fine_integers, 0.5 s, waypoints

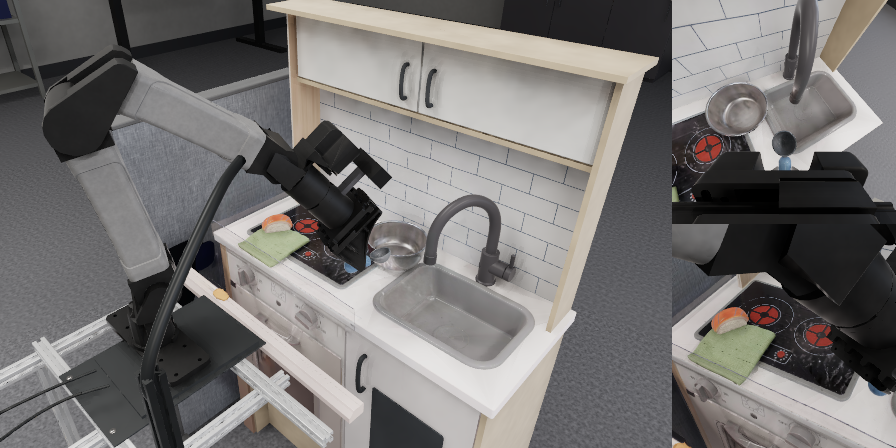R 299 -150 149, 56 -37 -74, -47 -88 8, 17. Camera -245 -619 682, 61 58 -54, 69 -73 0
29897,-14966,14902,26519,-6274,9830,1659

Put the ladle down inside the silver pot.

38454,-14228,16171,27348,-1565,10590,0
